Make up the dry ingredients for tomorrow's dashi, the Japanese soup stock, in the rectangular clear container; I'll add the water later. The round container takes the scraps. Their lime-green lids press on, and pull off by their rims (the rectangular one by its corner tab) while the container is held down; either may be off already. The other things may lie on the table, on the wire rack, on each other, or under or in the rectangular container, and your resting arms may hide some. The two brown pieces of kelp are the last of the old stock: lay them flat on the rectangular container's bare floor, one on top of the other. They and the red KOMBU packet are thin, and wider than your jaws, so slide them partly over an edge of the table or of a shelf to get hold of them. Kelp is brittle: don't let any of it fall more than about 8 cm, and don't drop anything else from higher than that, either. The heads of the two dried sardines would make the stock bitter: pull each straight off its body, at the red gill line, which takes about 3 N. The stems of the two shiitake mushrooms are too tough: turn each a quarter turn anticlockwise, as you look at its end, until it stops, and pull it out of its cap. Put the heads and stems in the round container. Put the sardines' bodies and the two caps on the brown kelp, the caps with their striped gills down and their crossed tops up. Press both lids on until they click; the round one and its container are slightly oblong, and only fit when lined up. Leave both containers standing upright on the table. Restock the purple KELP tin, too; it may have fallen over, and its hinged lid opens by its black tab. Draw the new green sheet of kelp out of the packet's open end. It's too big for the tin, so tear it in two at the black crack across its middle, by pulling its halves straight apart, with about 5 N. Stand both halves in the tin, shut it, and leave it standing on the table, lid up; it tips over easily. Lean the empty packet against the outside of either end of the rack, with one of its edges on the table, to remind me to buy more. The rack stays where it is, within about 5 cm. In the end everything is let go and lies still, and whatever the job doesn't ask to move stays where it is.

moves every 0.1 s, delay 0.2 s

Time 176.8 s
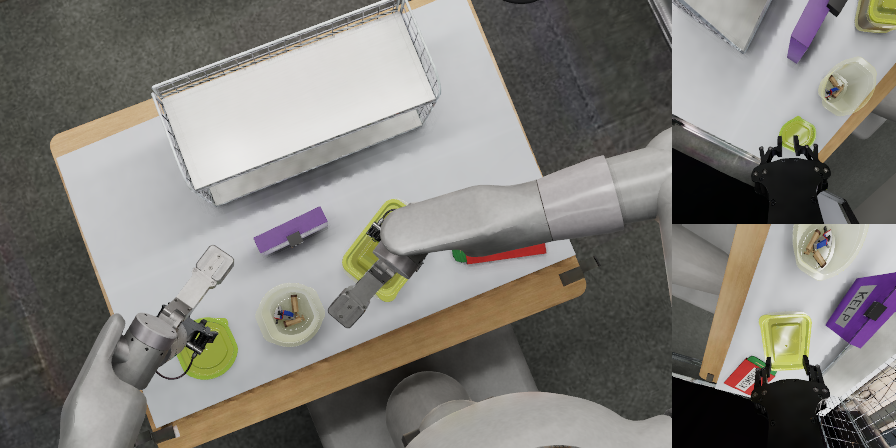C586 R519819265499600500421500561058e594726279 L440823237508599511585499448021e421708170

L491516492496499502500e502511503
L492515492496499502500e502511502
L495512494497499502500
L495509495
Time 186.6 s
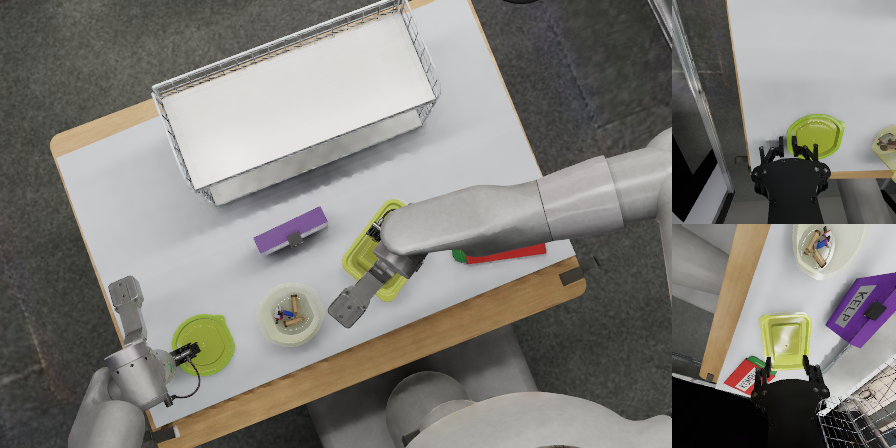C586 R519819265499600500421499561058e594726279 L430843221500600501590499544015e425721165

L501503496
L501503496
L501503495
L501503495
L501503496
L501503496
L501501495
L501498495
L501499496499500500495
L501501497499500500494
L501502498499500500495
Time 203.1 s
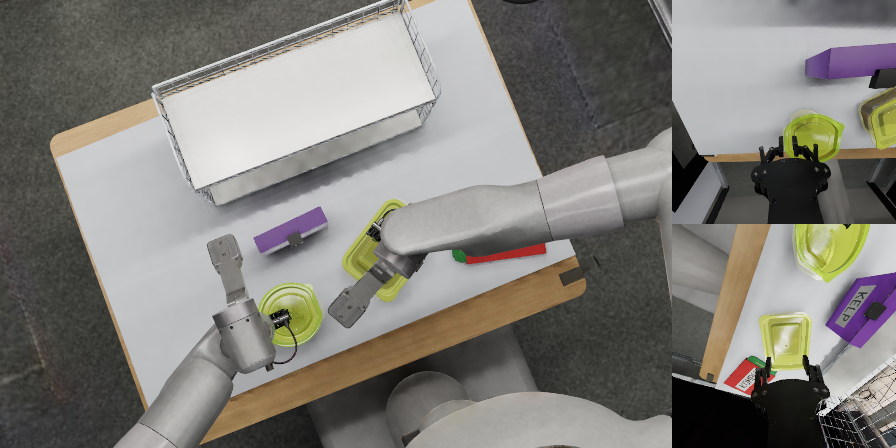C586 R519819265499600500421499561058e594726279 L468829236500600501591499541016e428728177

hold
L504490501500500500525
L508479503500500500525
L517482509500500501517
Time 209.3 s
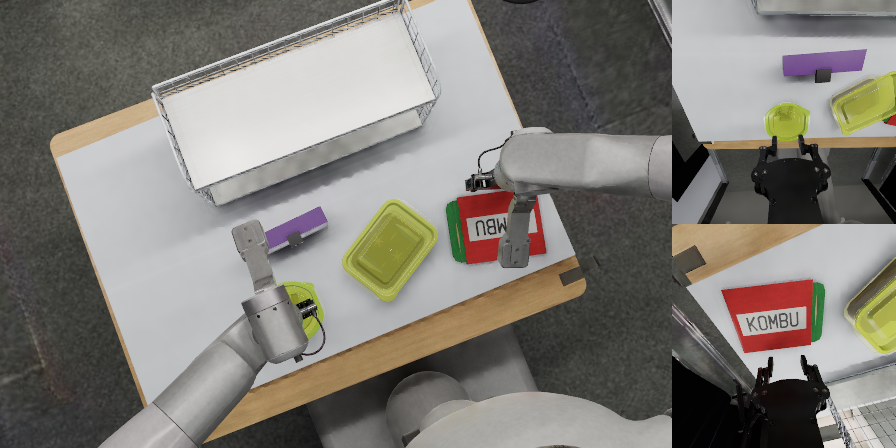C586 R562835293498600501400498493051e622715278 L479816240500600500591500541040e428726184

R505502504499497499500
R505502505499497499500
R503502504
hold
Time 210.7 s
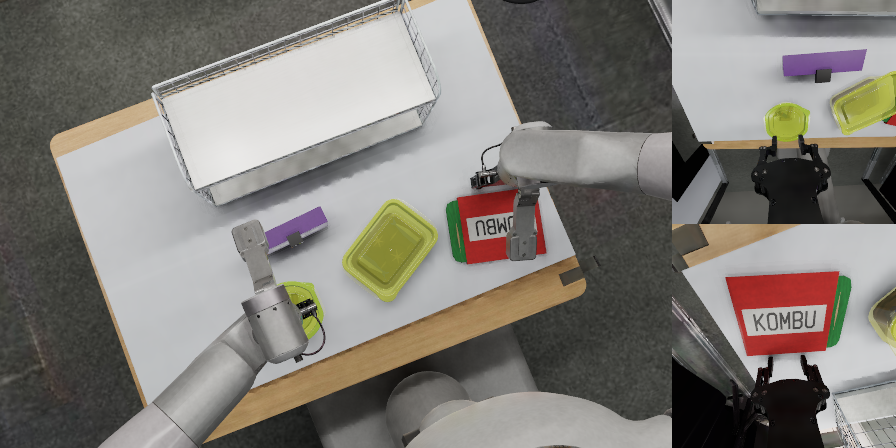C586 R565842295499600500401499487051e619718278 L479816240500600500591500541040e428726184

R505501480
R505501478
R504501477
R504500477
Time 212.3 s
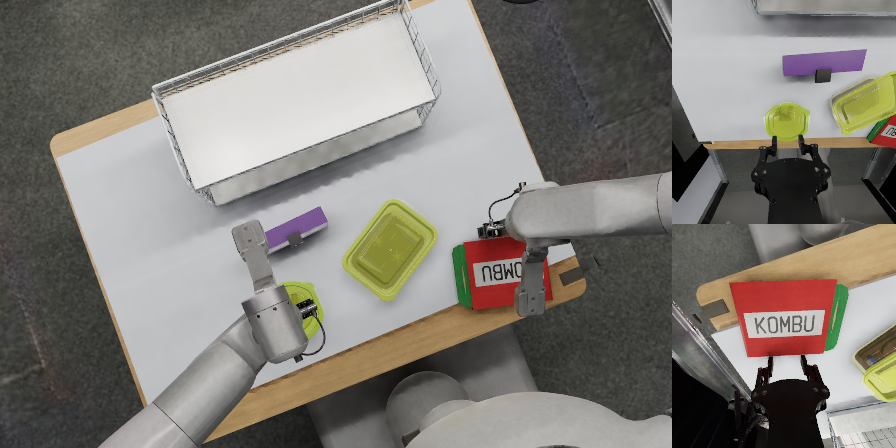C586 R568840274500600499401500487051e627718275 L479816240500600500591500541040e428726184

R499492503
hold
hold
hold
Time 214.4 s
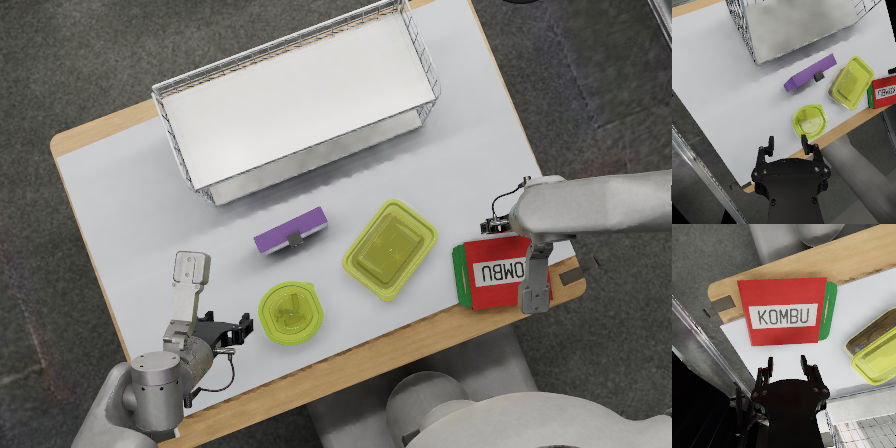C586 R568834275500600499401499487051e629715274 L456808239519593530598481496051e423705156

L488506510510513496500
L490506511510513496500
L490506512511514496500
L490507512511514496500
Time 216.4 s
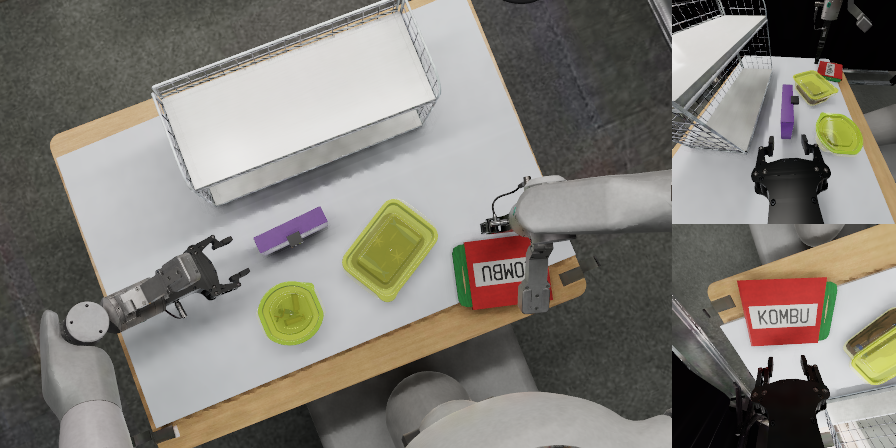C586 R568834275500600499401499487051e629715274 L458822264576550541549496413051e433735186

L505502505502502499500
L505502504502502499500
L505502504502502499500
L506503504502502499500
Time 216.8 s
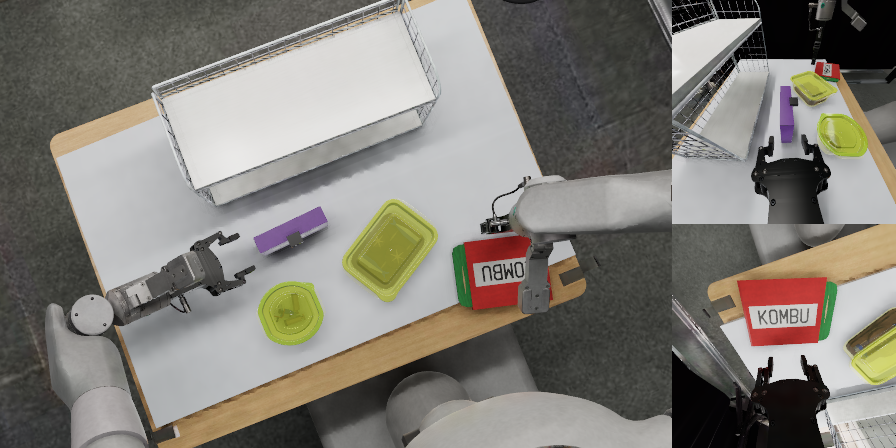C586 R568834275500600499401499487051e629715274 L460823265579548539545498411051e437738191

L504502503
L502501501
hold
hold
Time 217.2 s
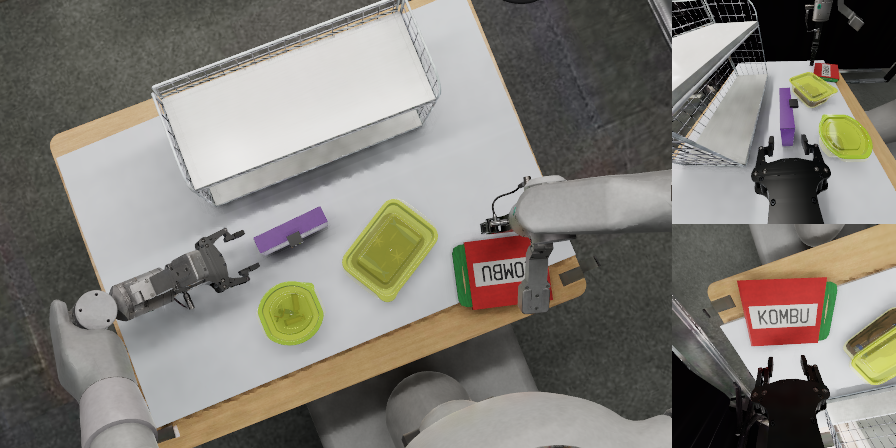C586 R568834275500600499401499487051e629715274 L462824266580547538543500410051e440740194

L508504504
L513507507
L512506504
L509506503
L509506503
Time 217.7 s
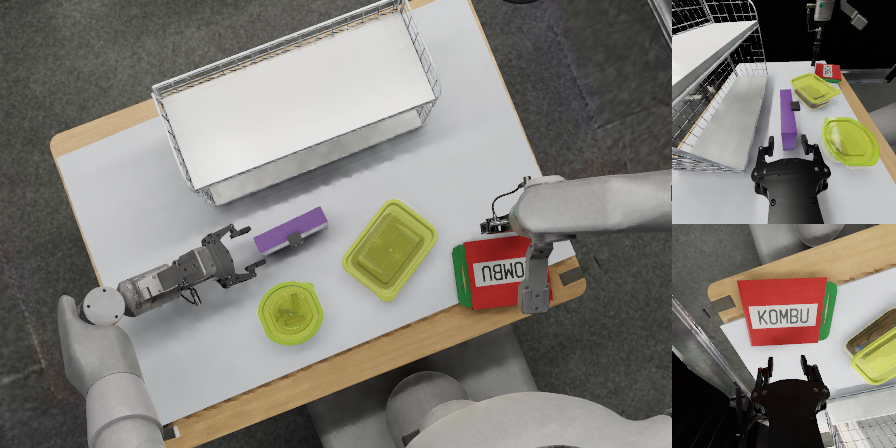C586 R568834275500600499401499487051e629715274 L465825268580546538543500410051e441741195

L510506503
L508505502
L506504502
L505504502
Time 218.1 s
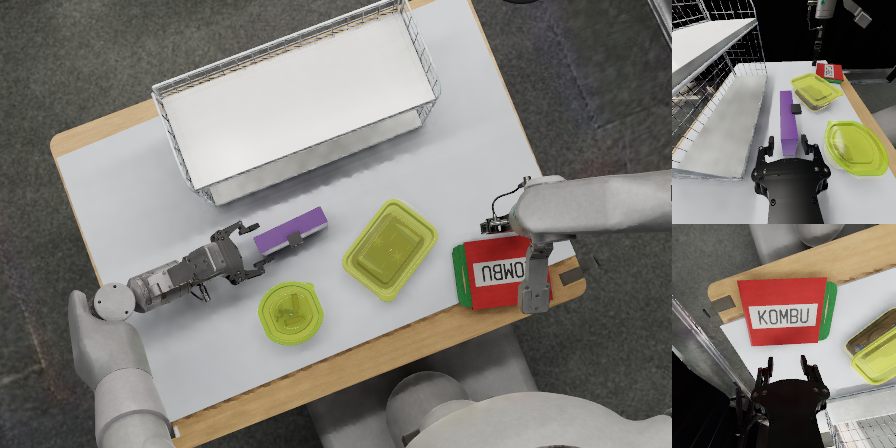C586 R568834275500600499401499487051e629715274 L467827269580546538543500410051e442742196

L506504502
L506504501
L506504501
L504503501500500500460
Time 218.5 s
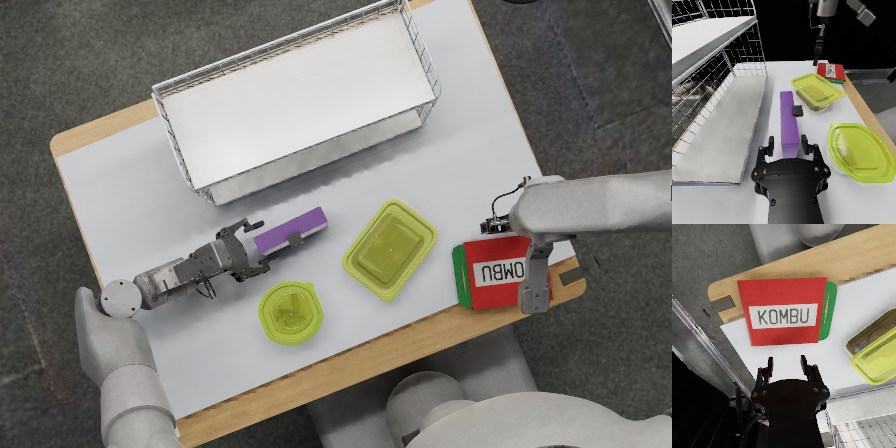C586 R568834275500600499401499487051e629715274 L470828271580546538543500410051e444743197

L502501500500500500460
L500501499500500501461
L500501499500500501473
L500501499499500500473
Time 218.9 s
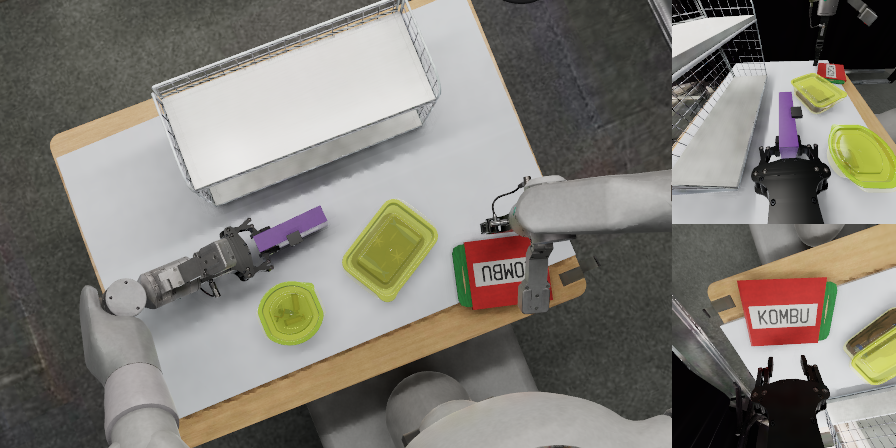C586 R568834275500600499401499487051e629715274 L471829271580546539543500410028e444743198

L499501500499500500473e500498504
hold
hold
hold
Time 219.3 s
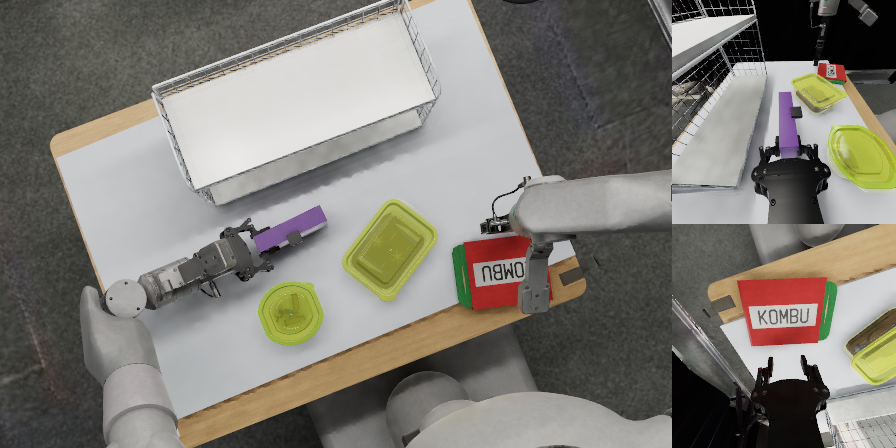C586 R568834275500600499401499487051e629715274 L471829271580546539544500410028e444743198

hold
R494496499498507504460
R488492498496514507460
R488490498496516508462
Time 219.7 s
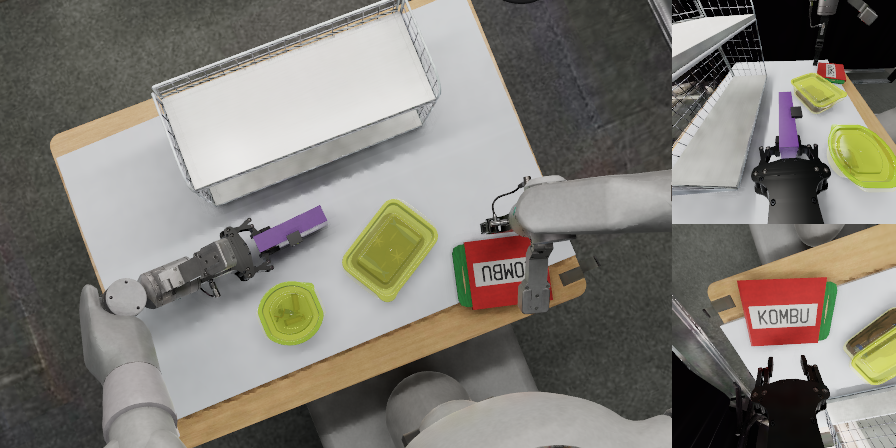C586 R568834275500600499401499487051e629715274 L471829271580546538543500410028e444742198

R488490496495515508481
R488491496495516508500
R486491497496516508500
R485492496495516508500
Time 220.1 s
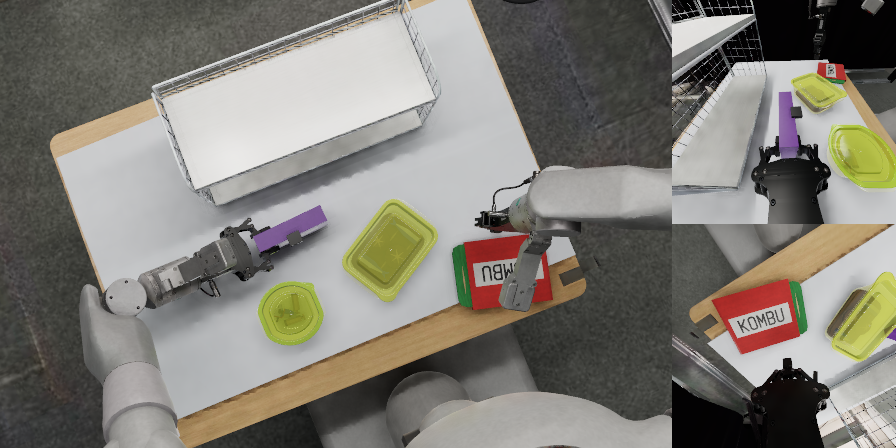C586 R562830274488599494401488509000e634714272 L471829271580547538543500410028e444742198

R483492495495516509500
R481493495496516509500
R480494494495515508500
R477496493495515508500
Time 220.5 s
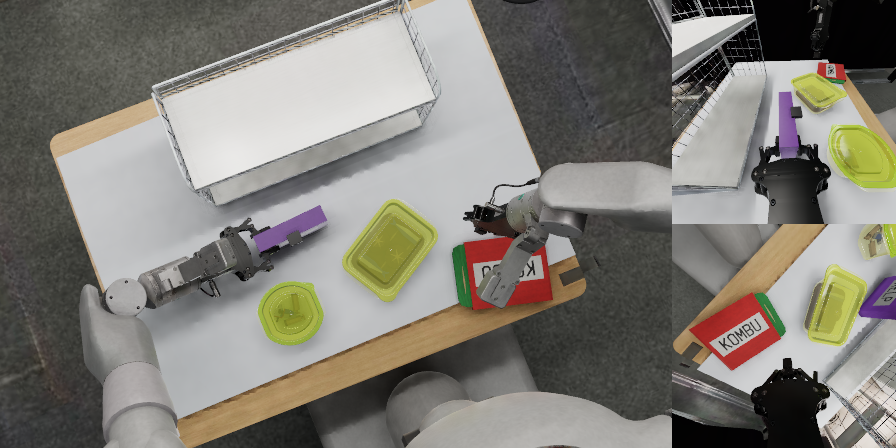C586 R555825274473596493409477534000e637714269 L471829271580547538543500410028e444742198

R475496494495516508500e502514493
R472497491494515508500e500516493
R470499489494515509500
R469499489495515509500
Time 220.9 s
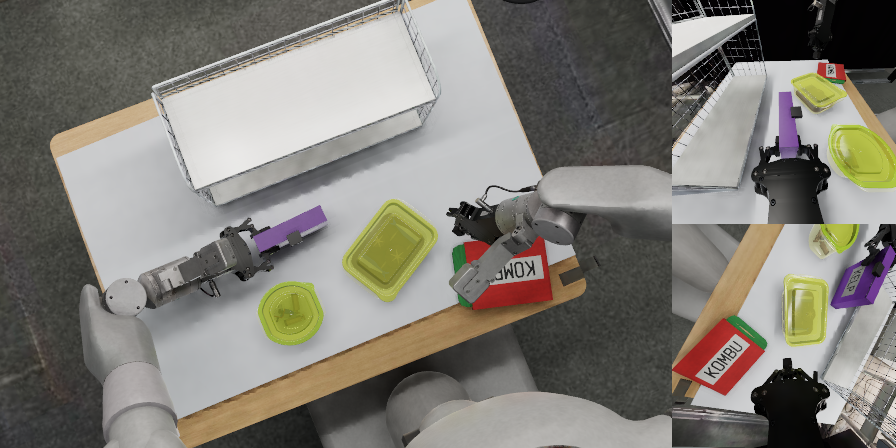C586 R544822273459591495425469559000e638718267 L471829271580547538543500410028e444742198

R469499489495515508500
R468499489494515508500
R467498489494515509500
R468499490495515509500
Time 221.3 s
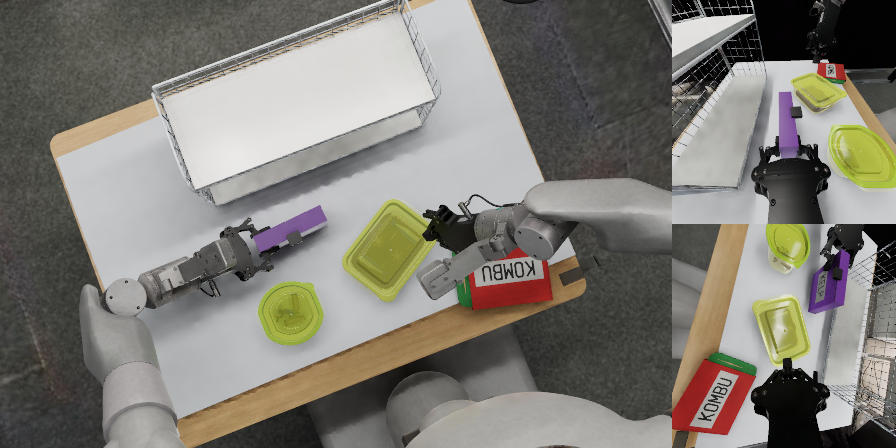C586 R533821271449586500443466574000e637724266 L471829271580547538543500410028e444742198

R468499490495516508500
R468499489494516508500
R467499489494515509500
R469500489495515508500e487532479
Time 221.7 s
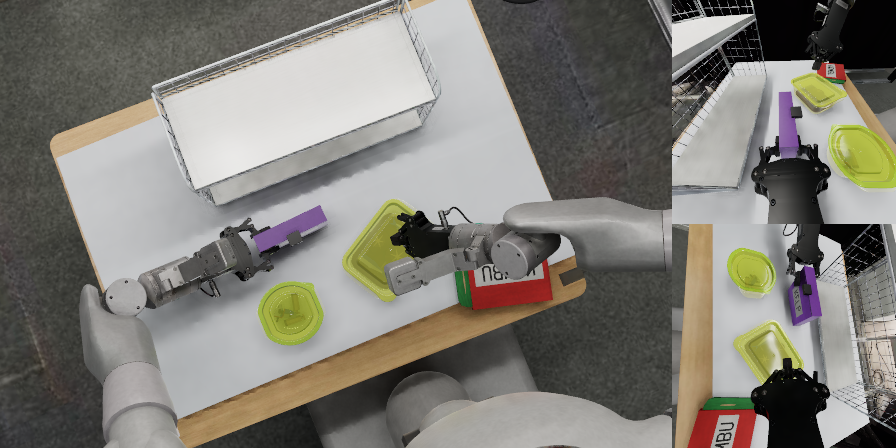C586 R518819269438578509470465589000e632733262 L471829271580547538543500410028e444742198

R469500489494515508500e486533476
R470502487493516509500
R472503489494516509500
R474504489494515508500
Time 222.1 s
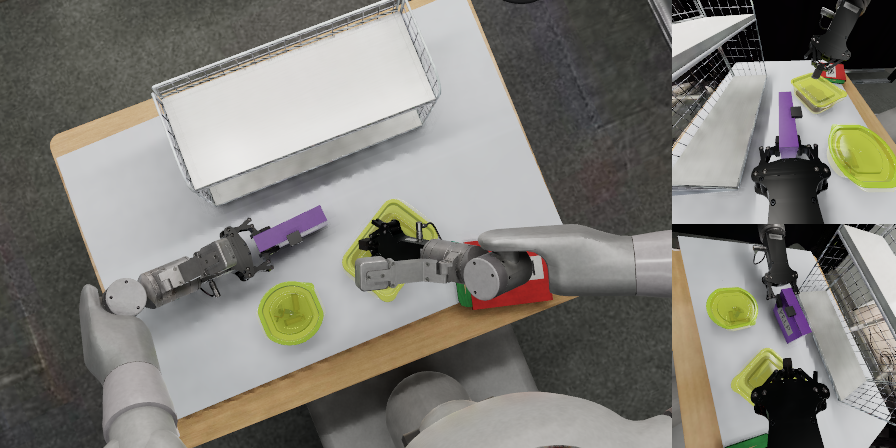C586 R507818267432571518492468595000e627744256 L471829271580547538543500410028e444742198

R476504490494516509500
R478505491494516509500
R480508490494516508500
R482508491494516509500
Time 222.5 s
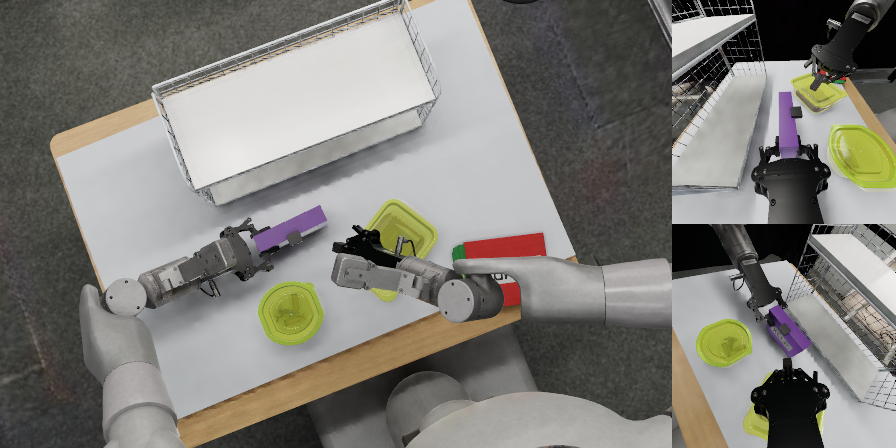C586 R495818266429563532522476595000e620755245 L471829271580547538543500410028e444742198

R483509491494515509500
R491507493496509504500
R492506494496508504500
R492506497496510506500
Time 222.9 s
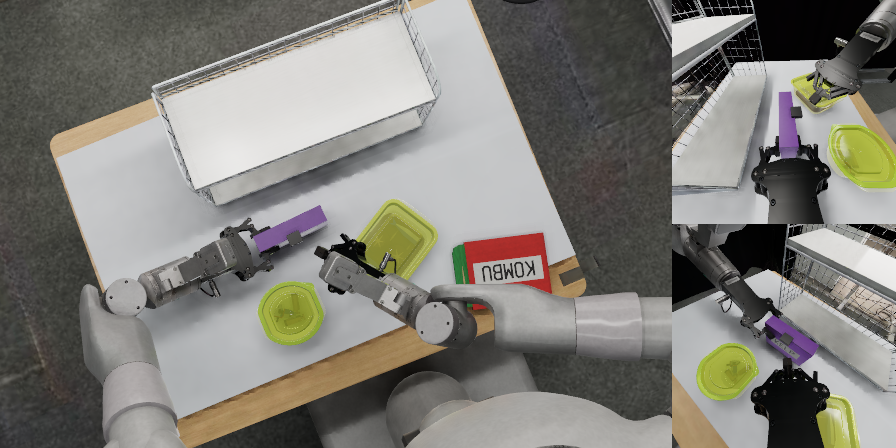C586 R489821264430557543544486589000e613762235 L471829271580547538543500410028e444742198

R491507494496510505500e486508476
R495504495498506503500e491505483
R495503495498505503500
R495505498498507503500
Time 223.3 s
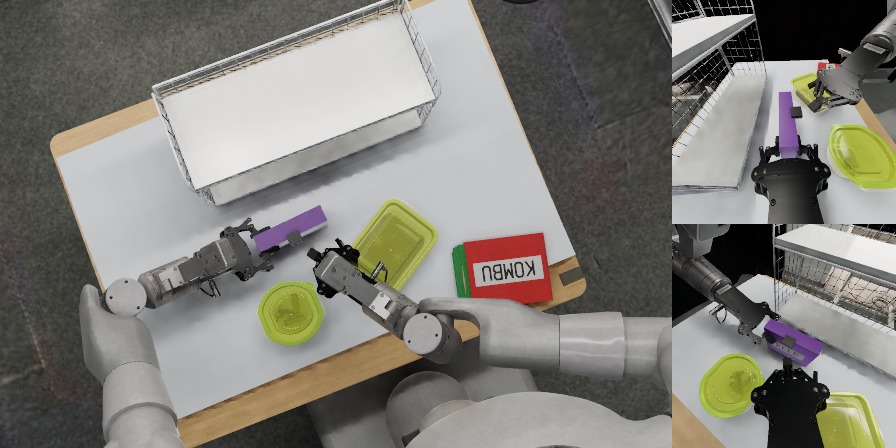C586 R486823264432555549555493583000e608765228 L471829271580547538543500410028e444742198

R493505497497507504500
R493505496497507504500
R495504497498506503500
R497502496498503501500
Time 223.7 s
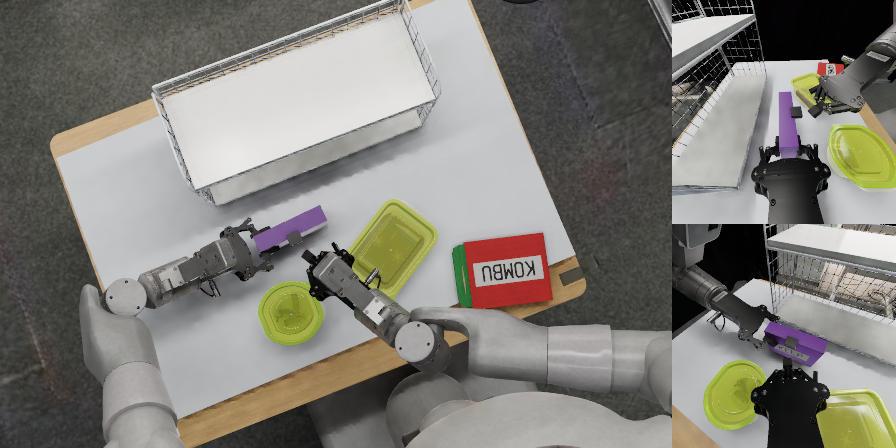C586 R484824263434553554563498578000e605766224 L471829271580547538543500410028e444742198

R499501498
hold
hold
hold
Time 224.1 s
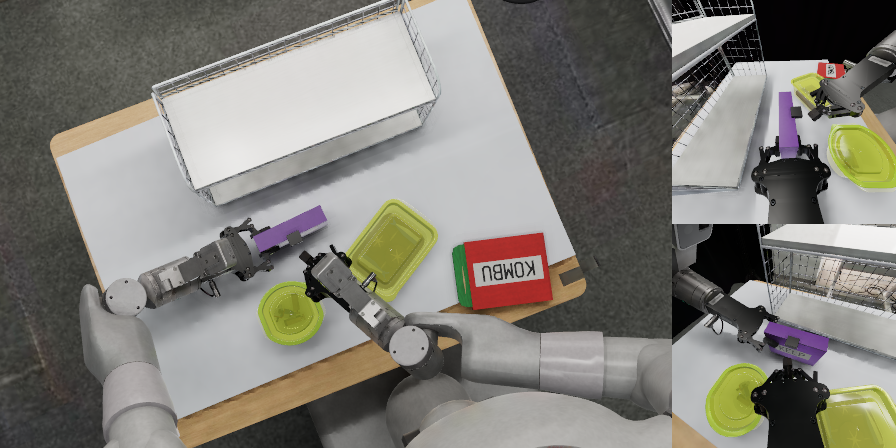C586 R483825263436553556566500575000e602766222 L471829271580547538543500410028e444742198

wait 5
R497500507
R494501514
R492496518
R492493516
R494487510
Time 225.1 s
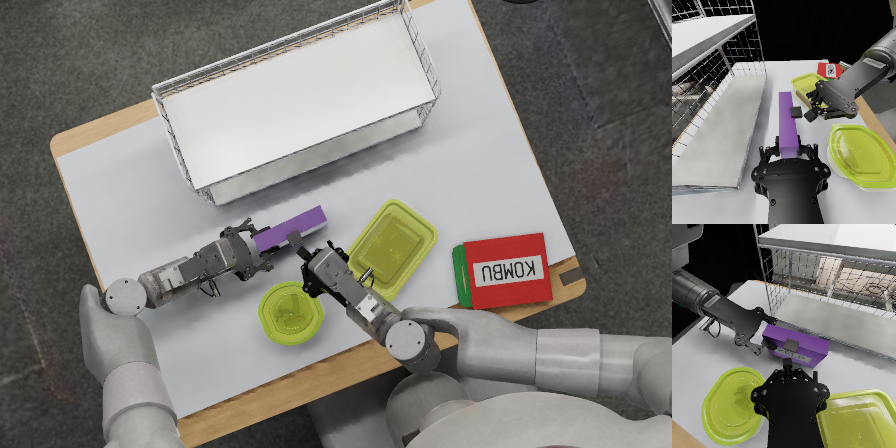C586 R482825265436553555566501575000e601766222 L471829271580547538543500410028e444742198

R497483506
R497481507
R497483511
R495486514
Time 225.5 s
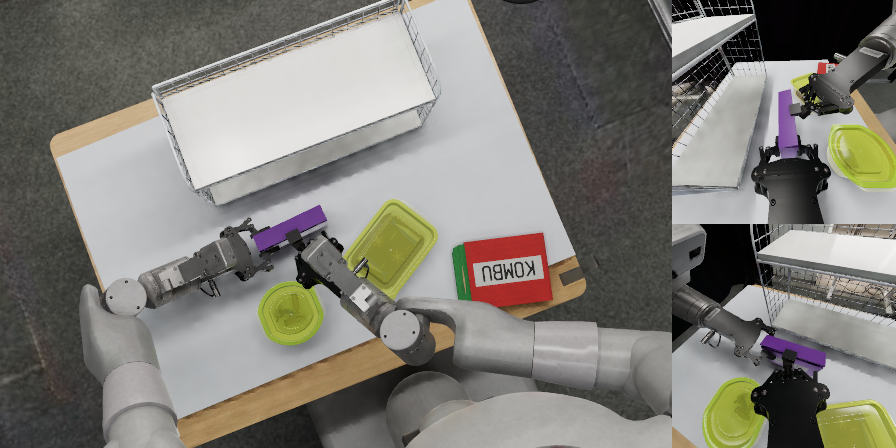C586 R480821268436554555566501575000e600766224 L471829271580547538543500410028e444742198

R493488517
R492491517
R491494517
R492499516
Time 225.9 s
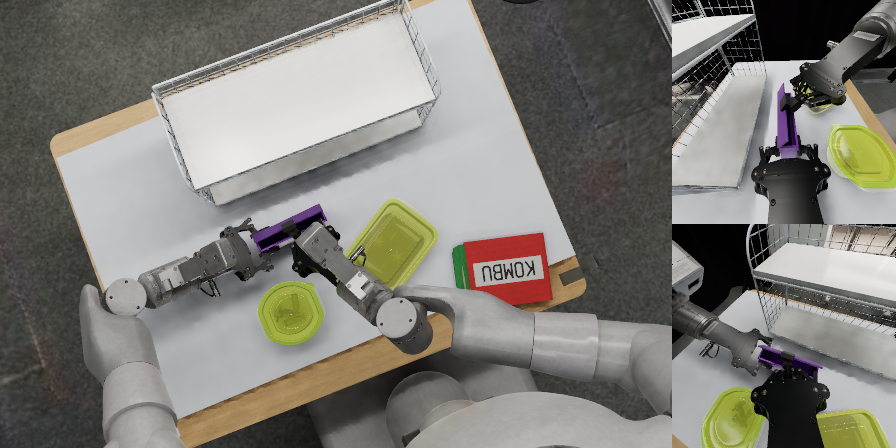C586 R478816273436554555566501575000e599766227 L471829271580547538543500410028e444742198

R493501516
R498492505
R502482495
R505479488
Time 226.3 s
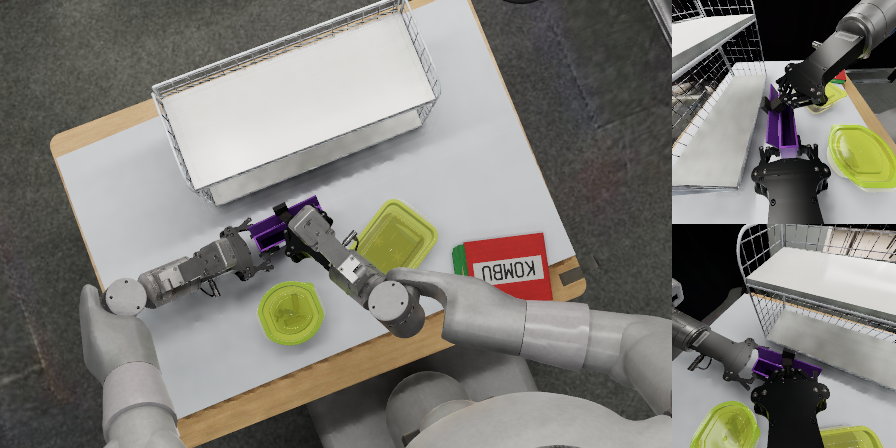C586 R475816279436553555566501575000e596766229 L471829271580547538543500410028e444742198

R507482487
R504490492
R501497497
hold
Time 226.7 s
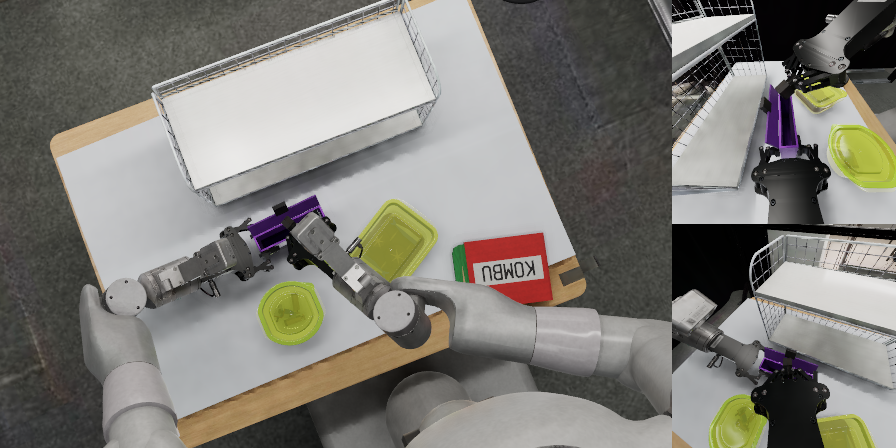C586 R477808275436553556566501575000e599766228 L471829271580547538543500410028e444742198

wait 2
L500500499500500500525
L500500499500500500525
L501499499500501500522
L501499500500501500506
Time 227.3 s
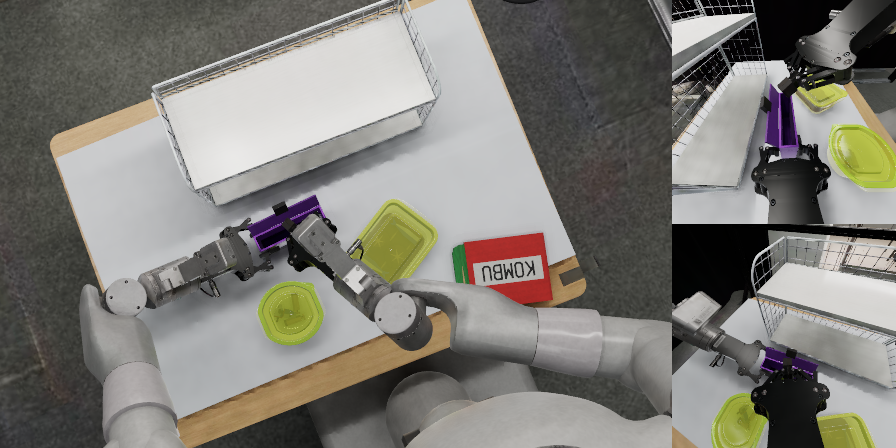C586 R477808275436553556566501575000e599766228 L471829271579547538544500410038e444742198

hold
L501498500
L502498500
L490491495
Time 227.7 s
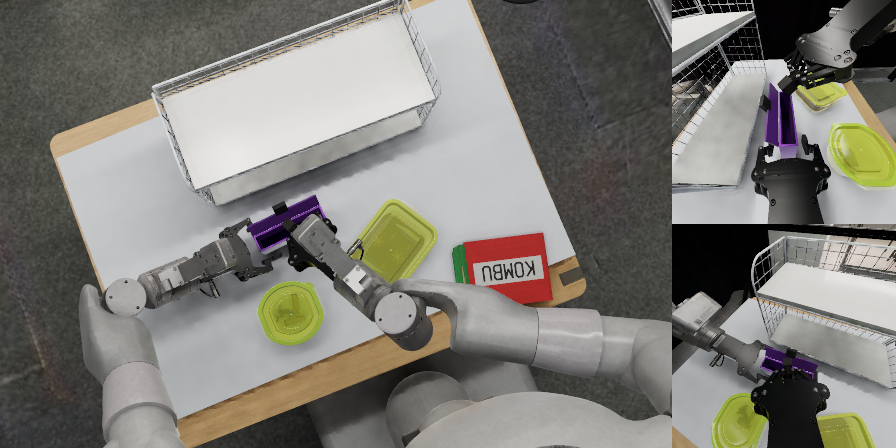C586 R477808275436553556566501575000e599766228 L470829271579547538543500410052e443742198

L479486491
L479486492
L484473494
L483458493
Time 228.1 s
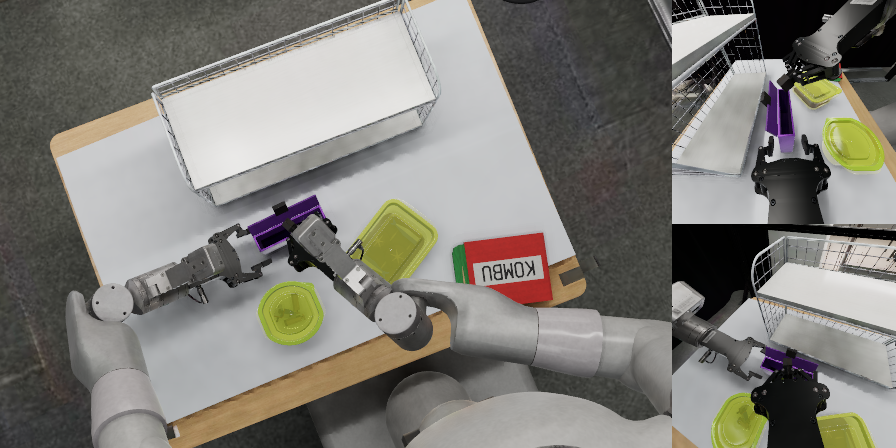C586 R477808275436553556566501575000e599766228 L465827268579548537543499410052e440740195

L486470496
L497489499
L504498501
L501498500
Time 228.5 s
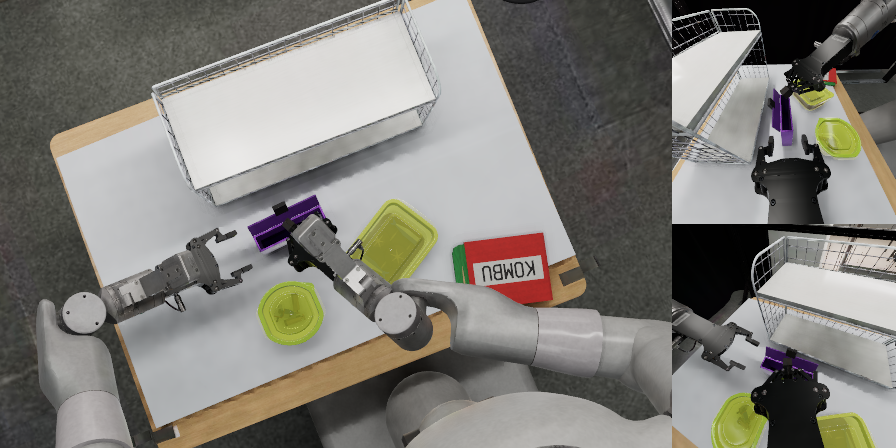C586 R477808275436553556566501575000e599766228 L460816266579548538543500410052e433733189

hold
L501498500
L501498500
L501498500
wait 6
R506499497493501504527
R512498495486501507527
R517498496484502508521
R518497496483502508500
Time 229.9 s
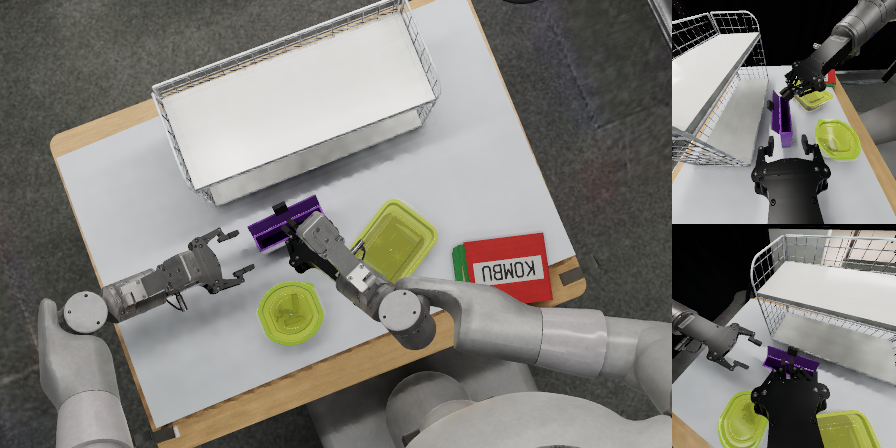C586 R477808274435554553566506575006e600766227 L460816266580547538543500410052e433733189

R518498495483501509500
R518498496484502509500
R520500495484503508500
R520500494483502509500
